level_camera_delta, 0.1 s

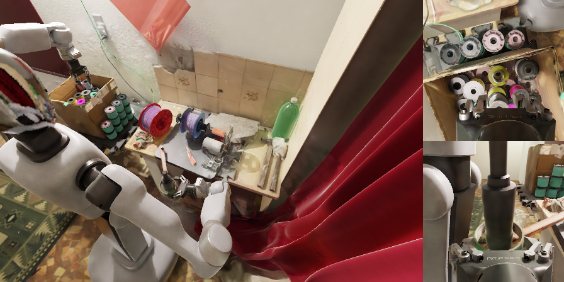R -226 984 471, -90 35 27, 27 -3 96, 88. L -738 759 1008, -4 100 2, -56 0 -83, 46. Camera 1062, 0 79 62, 100 0 0

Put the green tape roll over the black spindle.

R501501500500499500514 L500500500500500500501
